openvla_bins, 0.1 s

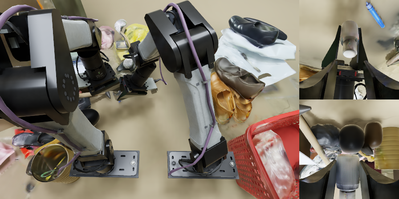R -125 -18 704, -50 60 63, 36 80 -48, 33. L -136 -54 634, 1 50 87, -52 -74 43, 40. Camera 743, -1 -49 -87

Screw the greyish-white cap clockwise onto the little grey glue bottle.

128 128 128 128 128 128 0 128 131 131 127 128 128 120
